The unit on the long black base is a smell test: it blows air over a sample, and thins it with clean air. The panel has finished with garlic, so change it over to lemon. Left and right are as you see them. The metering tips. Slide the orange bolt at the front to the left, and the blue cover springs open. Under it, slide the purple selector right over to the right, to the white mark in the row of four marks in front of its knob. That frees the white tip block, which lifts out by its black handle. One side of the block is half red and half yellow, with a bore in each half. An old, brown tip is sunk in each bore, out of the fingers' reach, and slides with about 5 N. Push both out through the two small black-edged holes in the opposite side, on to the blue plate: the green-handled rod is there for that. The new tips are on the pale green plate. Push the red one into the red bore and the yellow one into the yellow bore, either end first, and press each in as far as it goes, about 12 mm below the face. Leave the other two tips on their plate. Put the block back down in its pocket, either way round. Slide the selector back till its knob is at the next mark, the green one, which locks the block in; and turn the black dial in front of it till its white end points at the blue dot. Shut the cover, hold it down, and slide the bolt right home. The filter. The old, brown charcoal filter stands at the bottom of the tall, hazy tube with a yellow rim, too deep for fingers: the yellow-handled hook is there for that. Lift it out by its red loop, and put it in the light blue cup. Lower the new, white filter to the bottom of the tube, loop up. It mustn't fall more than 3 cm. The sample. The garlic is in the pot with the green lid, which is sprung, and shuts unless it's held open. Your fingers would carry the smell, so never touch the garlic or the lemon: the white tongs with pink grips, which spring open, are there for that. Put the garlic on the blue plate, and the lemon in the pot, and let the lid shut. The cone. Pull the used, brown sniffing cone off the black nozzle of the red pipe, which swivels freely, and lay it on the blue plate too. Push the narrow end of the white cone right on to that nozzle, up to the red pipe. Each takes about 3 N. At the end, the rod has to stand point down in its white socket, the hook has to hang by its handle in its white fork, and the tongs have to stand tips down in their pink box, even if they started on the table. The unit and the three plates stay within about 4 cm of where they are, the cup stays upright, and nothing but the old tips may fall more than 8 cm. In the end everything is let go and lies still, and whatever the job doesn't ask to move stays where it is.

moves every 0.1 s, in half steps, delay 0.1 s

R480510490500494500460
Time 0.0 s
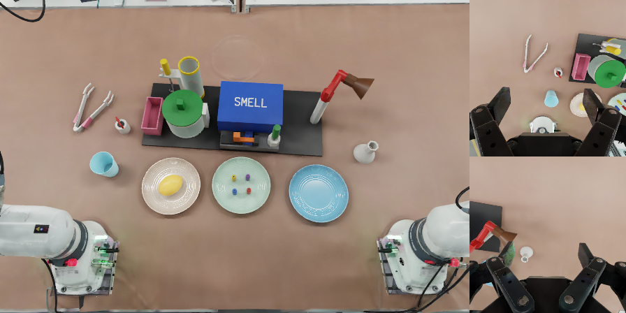C569 R631644419503600506599496511084e635593297 L375643412502600496600498504085e373594298

R460520478500486500460
R438530465500478498460
R424534455502474498460
R422532445504472498460
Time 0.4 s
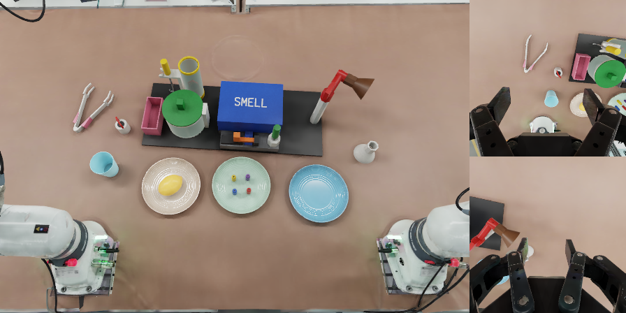C569 R624649418503600505598496519044e634593295 L375643412502600496600498504085e373594298

R427530439504472498460
R429528435504472498468
R433528437504472498484
R433530437504472498495
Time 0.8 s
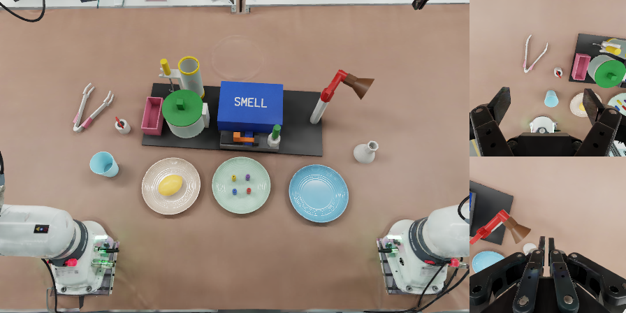C569 R612654411503600505595495531000e633592290 L375643412502600496600498504085e373594298

R433530439504472498500
R431532439504470498500
R429532439506470500500
R433530441506470500500
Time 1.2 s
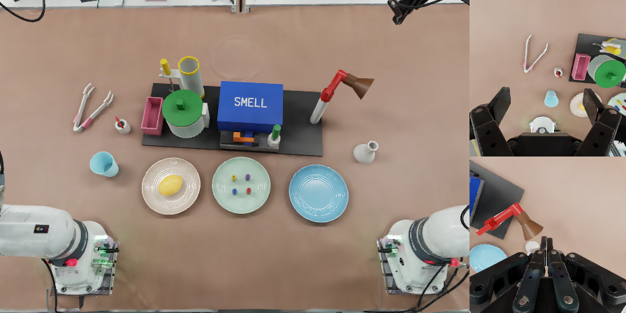C569 R600660405504600506589494544000e632591286 L375643412502600496600498504085e373594298

R433530441504472500500
R431530441504472500500
R430528443504472500500
R430528443504472500500
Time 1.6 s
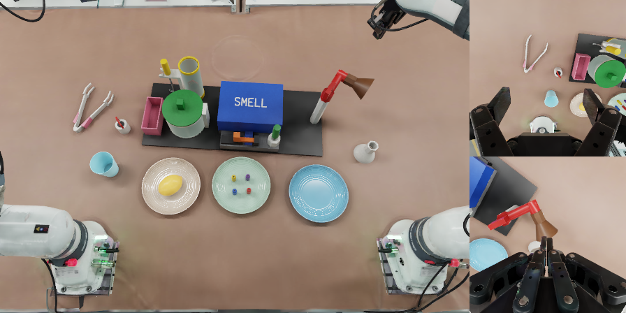C569 R588667397504600507581493558000e630591282 L375643412502600496600498504085e373594298

R430528443504472502500
R430528443504472502500
R428530443504470502500
R430528443504472502500
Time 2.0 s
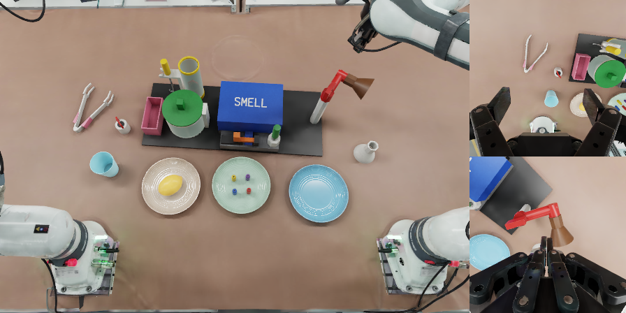C569 R576673391504600507573492568000e629591280 L375643412502600496600498504085e373594298

R428528443504472502500
R428528443502472502500
R432526445502472502500
R432526447502472502500
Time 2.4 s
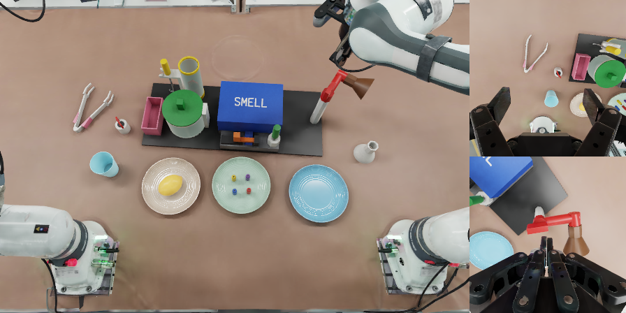C569 R566678384504600508564491576000e628591280 L375643412502600496600498504085e373594298

R430528451502472502500
R428530453502472502500
R424534455502472502500
R422536457500472502500 L516512496500514500460
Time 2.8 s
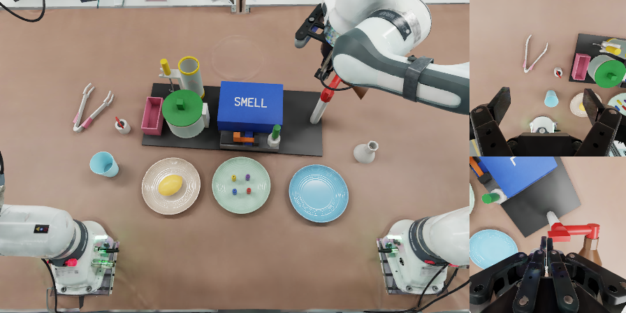C569 R554683376503599509552490585000e627591279 L375643412502600496600498504085e373594298

R422540459500472500500 L534524492500528500460
R420540461500470500500 L552538488502542500460
R420540465500470500500 L564546487502550500460
R422540467502470498500 L568548483504556500460
